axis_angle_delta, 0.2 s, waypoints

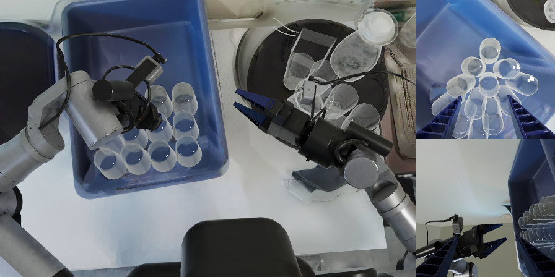R 415 -75 291, 61 79 -1, -3 0 -100, 84. L 429 127 240, 30 -28 -91, -69 -73 0, 67. Camera 120 12 1269, 21 -1 -98, -7 -100 0

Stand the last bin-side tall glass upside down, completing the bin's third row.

done
